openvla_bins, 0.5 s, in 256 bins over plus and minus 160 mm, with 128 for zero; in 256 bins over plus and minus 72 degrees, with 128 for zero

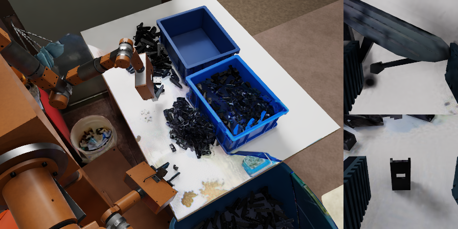R -3 202 976, 60 -28 75, 73 59 -36, 44. L -73 -89 1139, 27 49 83, 6 85 -53, 46. Camera 988, 0 -52 -86

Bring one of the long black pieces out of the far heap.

129 128 137 128 126 127 81 123 148 134 128 133 137 86
